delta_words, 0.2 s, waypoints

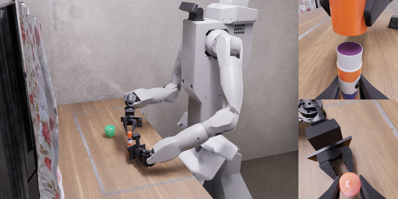R -109 784 1600, 2 66 -75, -100 -1 -4, 26. L -107 874 1595, -49 17 85, 86 0 50, 26. Camera 918, 0 34 94, 100 0 0

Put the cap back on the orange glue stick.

R down 2 tipnear 1 close 26 L up 2 near 1 tipleft 1 close 26
